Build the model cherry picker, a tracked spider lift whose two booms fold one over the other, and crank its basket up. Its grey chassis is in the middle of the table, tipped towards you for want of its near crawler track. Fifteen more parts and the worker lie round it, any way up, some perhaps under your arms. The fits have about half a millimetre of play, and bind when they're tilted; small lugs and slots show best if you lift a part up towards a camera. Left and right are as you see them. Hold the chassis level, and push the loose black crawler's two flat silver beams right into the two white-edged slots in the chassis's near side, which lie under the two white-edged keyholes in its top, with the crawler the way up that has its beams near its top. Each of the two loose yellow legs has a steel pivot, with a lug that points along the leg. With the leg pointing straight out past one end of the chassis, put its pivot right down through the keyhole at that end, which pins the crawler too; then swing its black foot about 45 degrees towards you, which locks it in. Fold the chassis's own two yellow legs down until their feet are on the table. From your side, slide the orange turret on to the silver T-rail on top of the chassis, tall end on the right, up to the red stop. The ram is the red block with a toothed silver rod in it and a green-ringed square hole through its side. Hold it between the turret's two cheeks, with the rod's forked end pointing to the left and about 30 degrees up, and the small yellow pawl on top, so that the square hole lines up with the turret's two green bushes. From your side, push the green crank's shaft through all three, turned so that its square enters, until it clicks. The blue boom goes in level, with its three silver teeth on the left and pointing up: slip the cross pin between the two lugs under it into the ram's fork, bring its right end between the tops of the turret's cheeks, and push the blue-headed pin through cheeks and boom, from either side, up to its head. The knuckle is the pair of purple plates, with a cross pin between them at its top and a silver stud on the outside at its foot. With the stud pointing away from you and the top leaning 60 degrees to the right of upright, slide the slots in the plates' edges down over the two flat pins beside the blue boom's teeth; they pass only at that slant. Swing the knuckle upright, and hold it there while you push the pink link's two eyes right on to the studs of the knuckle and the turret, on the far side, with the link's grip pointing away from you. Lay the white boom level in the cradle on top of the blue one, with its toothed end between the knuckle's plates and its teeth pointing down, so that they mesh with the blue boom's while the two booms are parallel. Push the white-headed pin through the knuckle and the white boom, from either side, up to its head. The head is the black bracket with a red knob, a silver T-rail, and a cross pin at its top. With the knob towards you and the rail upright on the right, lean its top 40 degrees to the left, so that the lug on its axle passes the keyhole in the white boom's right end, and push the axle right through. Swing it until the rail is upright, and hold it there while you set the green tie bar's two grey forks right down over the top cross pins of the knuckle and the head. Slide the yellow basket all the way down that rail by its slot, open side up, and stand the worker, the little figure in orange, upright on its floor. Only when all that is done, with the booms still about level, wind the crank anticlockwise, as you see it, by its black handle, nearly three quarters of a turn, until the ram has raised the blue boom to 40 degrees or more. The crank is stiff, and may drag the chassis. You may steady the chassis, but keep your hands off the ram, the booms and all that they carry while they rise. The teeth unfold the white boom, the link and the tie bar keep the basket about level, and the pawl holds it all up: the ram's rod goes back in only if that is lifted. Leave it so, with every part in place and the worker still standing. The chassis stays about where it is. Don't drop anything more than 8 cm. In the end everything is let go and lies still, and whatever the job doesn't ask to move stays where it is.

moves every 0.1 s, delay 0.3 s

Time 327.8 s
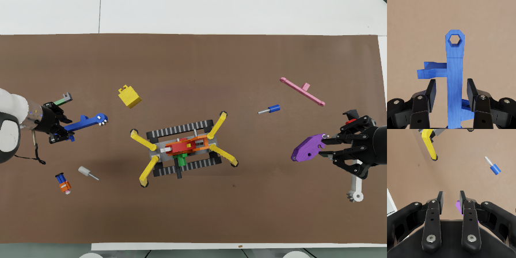C584 R581624252467594498540516590031e601545134 L389681273506600492472509596044e388557174

L502509503
L502508502
L501506501
L501503501
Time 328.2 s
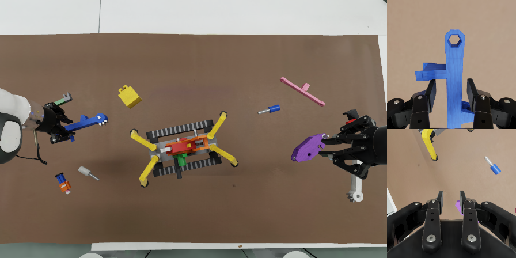C584 R581624252467594498540516590031e601545134 L389682273506600493472508596044e388557174

hold
hold
L500498500
L500498500
